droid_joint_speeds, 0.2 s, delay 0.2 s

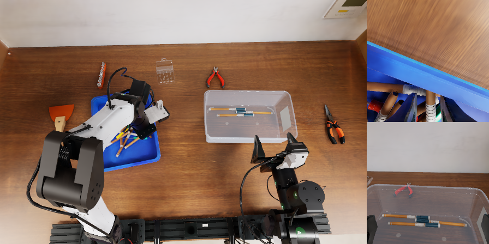R joints -2 2 2 -5 -5 -1, 245 -242 191, 99 5 -9, 6 -100 1, 94. L joints -15 108 69 -45 4 43, 339 151 31, 5 -9 -99, -84 -55 1, 22. Camera 67 30 794, 37 -2 -93, -3 -100 1

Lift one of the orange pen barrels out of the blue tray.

[0.00, 0.00, 0.00, 0.00, 0.00, 0.00, 0.00, -0.01, -0.01, 0.03, 0.01, 0.00, 0.01, 0.81]
